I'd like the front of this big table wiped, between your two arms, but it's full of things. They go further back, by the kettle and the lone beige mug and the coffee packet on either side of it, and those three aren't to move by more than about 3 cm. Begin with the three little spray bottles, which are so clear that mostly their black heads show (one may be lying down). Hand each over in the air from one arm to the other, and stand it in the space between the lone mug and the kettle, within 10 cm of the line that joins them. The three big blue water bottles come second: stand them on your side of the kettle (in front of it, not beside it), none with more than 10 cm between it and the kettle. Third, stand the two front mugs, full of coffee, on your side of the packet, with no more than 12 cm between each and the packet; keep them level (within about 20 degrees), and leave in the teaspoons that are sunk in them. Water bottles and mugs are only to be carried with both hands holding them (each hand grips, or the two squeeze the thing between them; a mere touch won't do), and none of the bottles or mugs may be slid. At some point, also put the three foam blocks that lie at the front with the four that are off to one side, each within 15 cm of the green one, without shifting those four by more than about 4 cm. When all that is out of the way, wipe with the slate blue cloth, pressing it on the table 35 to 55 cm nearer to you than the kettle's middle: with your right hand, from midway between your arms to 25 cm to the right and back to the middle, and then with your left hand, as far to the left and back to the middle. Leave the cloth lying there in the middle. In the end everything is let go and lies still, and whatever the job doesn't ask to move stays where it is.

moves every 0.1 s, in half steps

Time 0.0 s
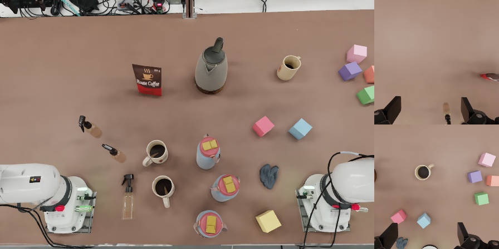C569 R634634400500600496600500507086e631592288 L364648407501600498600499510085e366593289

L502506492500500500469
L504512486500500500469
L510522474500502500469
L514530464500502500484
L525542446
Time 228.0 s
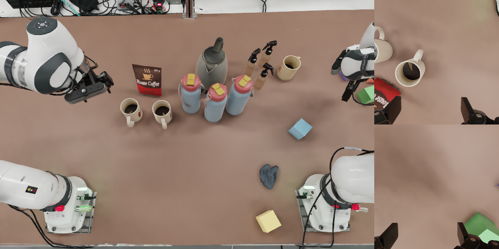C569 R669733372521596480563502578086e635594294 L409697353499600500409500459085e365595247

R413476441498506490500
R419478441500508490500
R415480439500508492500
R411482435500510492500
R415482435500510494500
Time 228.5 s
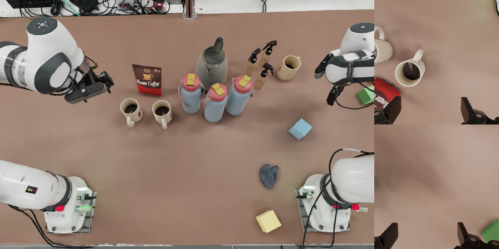C569 R653734367523595478565502576086e632593291 L409697353499600500409500459085e365595247

R415482433500510494500
R415484431500510494500
R421484433500510492500
R421484431500508492500
R421486429500508492500
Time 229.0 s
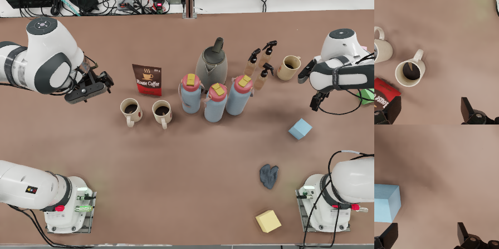C569 R636735360523594475568503573086e628592288 L409697353499600500409500459085e365595247

R429486431500508492500
R435488429502510492500
R445486433502510492500
R453486437502508492500
R469484446502506494500
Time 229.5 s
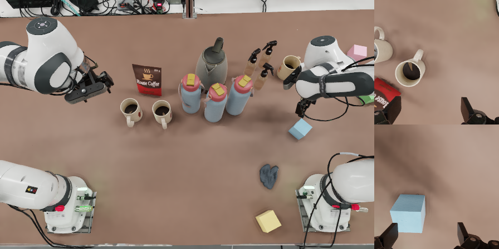C569 R622736353523594473570503571086e626592286 L409697353499600500409500459085e365595247

R477484450502506494500
R485484454502506494500
R488482456502506492500
R492482458504504492500
R492482460504504492500
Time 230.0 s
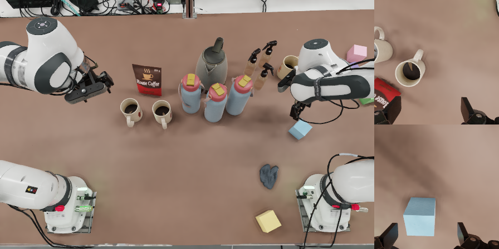C569 R617737351523593472571504570086e625592285 L409697353499600500409500459085e365595247

R494482460504504492500
R494482460504506494500
R494482460504506494500
R500482462504504494500
R504480466504504492500
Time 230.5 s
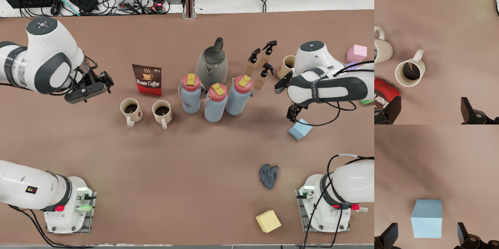C569 R614738349523593472572504569086e624592285 L409697353499600500409500459085e365595247

R508480468504504492500
R510480470504504492500
R512480470504502494500
R512480470504502494500
R510480476504502494500
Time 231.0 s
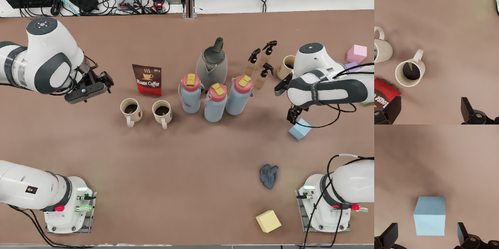C569 R614738346524593470573503569086e624592283 L409697353499600500409500459085e365595247

R508480488506502496500
R504482500506500498500
R502486506
R502492508
R500500506
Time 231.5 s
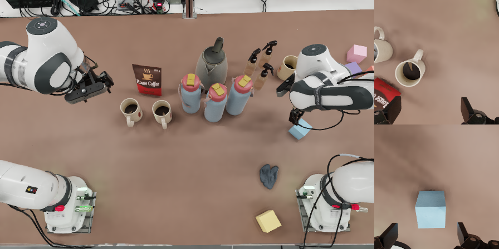C569 R615734344525593473573500568086e625591278 L409697353499600500409500459085e365595247

R500504504
R500506504
R500506504
R500506504
R500506504
R500506504
R500506504
R500506504
R500506504
R498504506
R498502506
R498500508
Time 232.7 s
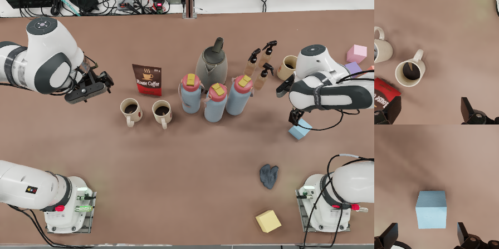C569 R615735344525593472573501568086e625591279 L409697353499600500409500459085e365595247

R500498508
R500498506
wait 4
R504506498
R506512496
R510528492
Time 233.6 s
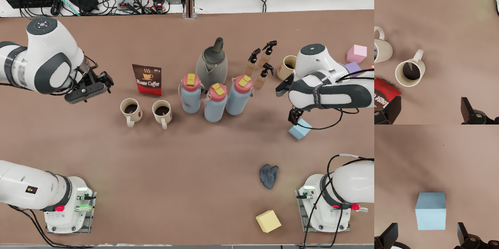C569 R615735345525593473573501568086e625591280 L409697353499600500409500459085e365595247

R516542488
R524562480
R528570476
R524560476
R520554478
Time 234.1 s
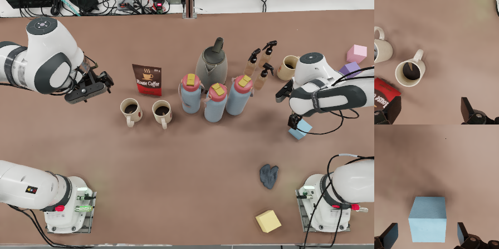C569 R617745343524593472572502570086e624592287 L409697353499600500409500459085e365595247

R516544480
R516538482
R516534482
R514528484
R514524484
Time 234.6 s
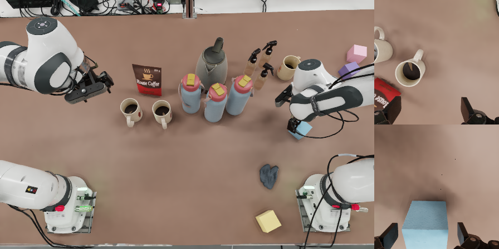C569 R619751341524593472572502570086e624594293 L409697353499600500409500459085e365595247

R512522486
R512516486
R512518486
R512518486
R510514486
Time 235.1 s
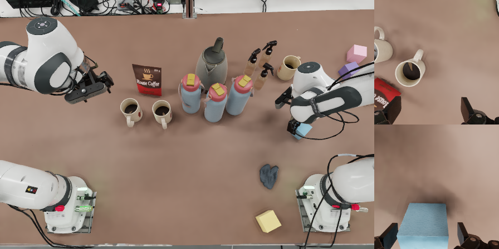C569 R620754341525593472572502570086e624594296 L409697353499600500409500459085e365595247

R508510486
R508506488
R508504490
R508502490504504498500
R506502490
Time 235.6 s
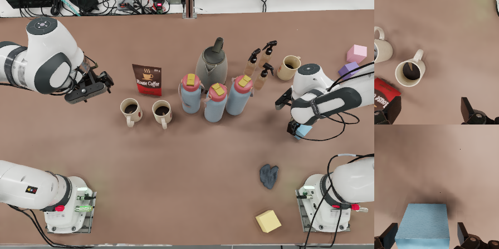C569 R620756340525593472573501569086e624595297 L409697353499600500409500459085e365595247

R504500492502502498460
R502496496502500498460
R502494500502500498460
R500494502502500500460
R500494502502500500460
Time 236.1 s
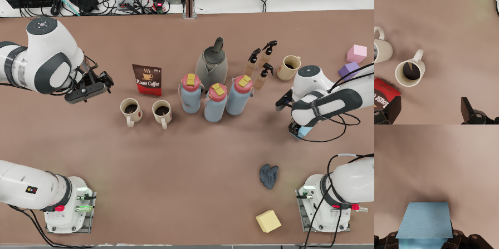C569 R621756339525593472573500568054e624595297 L409697353499600500409500459085e365595247

R500494502502500500460
R500494500500500500460
R500494500
R500494500
R500494500
R500496498
R500498496
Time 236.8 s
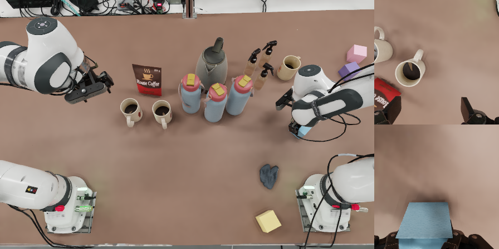C569 R621755340525593473573500568054e625594296 L409697353499600500409500459085e365595247

R500498496
R500498496
hold
hold
hold
hold
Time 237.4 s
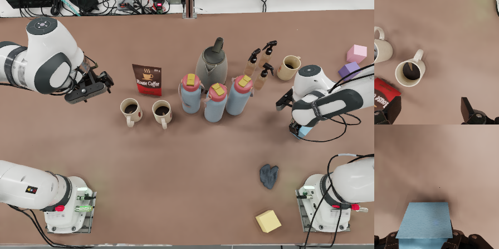C569 R621755339526593473573500568054e625594295 L409697353499600500409500459085e365595247

hold
R498494502
R496488504
R496468510
R494450516
R498424528
R500406540
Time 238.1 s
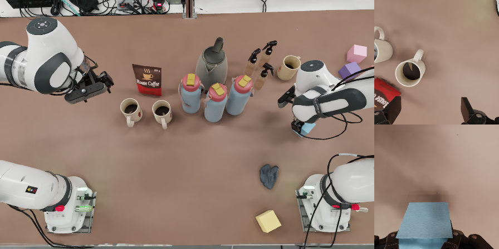C569 R622748340526592472573500568054e625593290 L409697353499600500409500459085e365595247

R521414550502506502490
R539430558502510502490
R551454555502514504490
R563470553500516504490
R571480553498518504490
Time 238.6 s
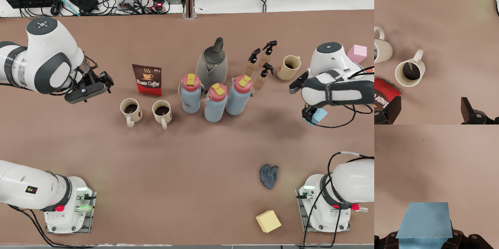C569 R630736348524593473577499564054e627591281 L409697353499600500409500459085e365595247

R571482551496518502490
R577484551496518502490
R583486551496518502490
R583492547498516500490
R590496541496518500490
